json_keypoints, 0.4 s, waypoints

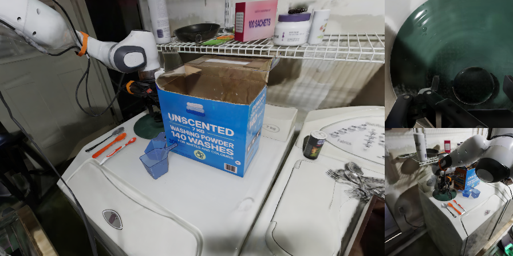R 644 104 40, -1 -3 -100, -1 100 -3, 78. Camera 189 -485 453, 63 55 -55, 62 -78 -8
{"arm": {"points": [645.2, 107.6, 160.3, 644.3, 55.2, 41.8, 642.9, 153.0, 38.9]}}

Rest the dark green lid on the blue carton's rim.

{"arm": {"points": [651.3, 106.4, 147.3, 651.8, 57.5, 27.4, 649.6, 155.1, 27.3]}}
